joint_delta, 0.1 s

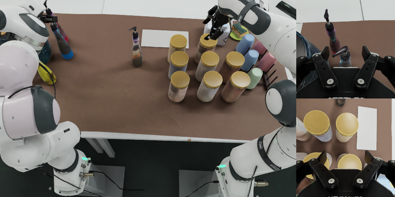R joints 11 0 -3 -111 27 120 -95, 581 -221 261, 11 42 -90, 99 4 13, 88. L joints 31 -20 -22 -137 -52 158 54, 586 527 302, 73 -3 -68, -3 -100 0, 72. Camera -196 18 1077, 44 2 -90, 5 -100 0

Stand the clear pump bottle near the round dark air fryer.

L509485496489522490474499
